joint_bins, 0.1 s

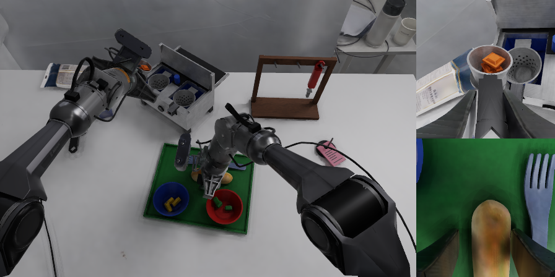R joints 47 130 -94 14 52 -57, 378 -10 18, 4 26 -97, 99 -16 0, 46. L joints -17 118 -101 20 30 2, 570 161 170, 76 -4 -65, -38 -84 -39, 19. Camera 39 -18 722, 54 0 -84, 0 -100 0

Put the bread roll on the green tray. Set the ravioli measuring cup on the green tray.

128 126 126 128 132 128 110 127 131 122 130 136 140 0
